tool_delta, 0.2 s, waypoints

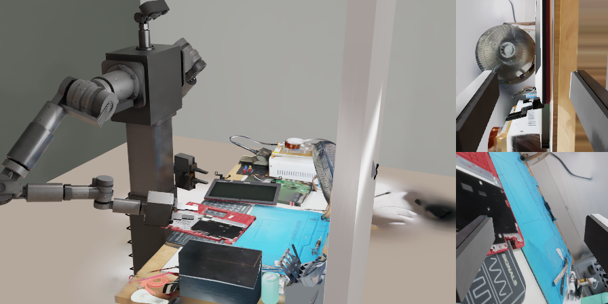R -122 776 1521, 98 17 13, 21 -83 -52, 52. L -99 845 1991, 81 -1 -59, 0 100 0, 39. Camera 874, 0 34 94, 100 0 0

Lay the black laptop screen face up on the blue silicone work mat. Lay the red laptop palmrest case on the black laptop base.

R501465444502525472499 L500500500500500500499
